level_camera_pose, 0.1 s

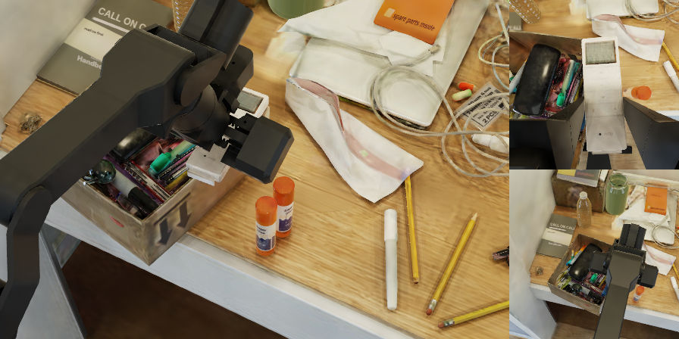R -39 768 563, 19 91 37, 87 2 -50, 39. Camera 932, 0 83 56, 100 0 0
R490692391519591537587502450039

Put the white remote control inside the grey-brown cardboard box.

R479694395525589537569510429000
